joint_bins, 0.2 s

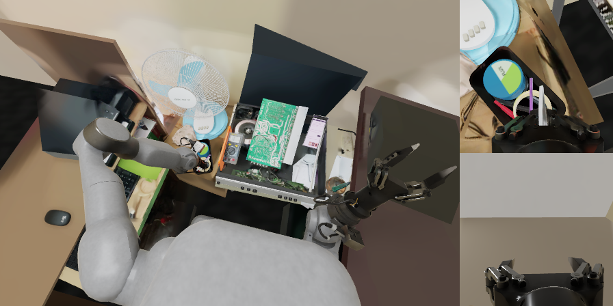R joints -76 81 37 139 8 27 23, 333 -345 620, 43 -33 84, -18 -94 -28, 88. L joints -16 -54 109 -84 -115 8 -19, 464 217 -143, 30 -12 -95, -36 -93 0, 12. Camera 100 -7 1028, 36 8 -93, 23 -97 0

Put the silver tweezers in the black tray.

128 128 128 128 128 128 128 255 128 128 128 128 128 128 128 0
